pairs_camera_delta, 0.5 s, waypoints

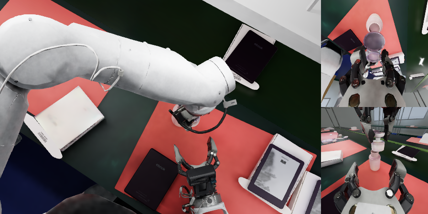R 89 96 891, -23 -95 20, 97 -22 6, 94. L 86 25 855, 1 27 96, 85 -51 13, 40. Camera 1017, 0 -26 -97

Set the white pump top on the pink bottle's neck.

R: position x=+2 y=+0 z=+1 rotation rx=-0.2 ry=+0.4 rz=+0.2 grip=+1 | L: position x=-8 y=-14 z=+11 rotation rx=+1.4 ry=-0.8 rz=+0.0 grip=-40
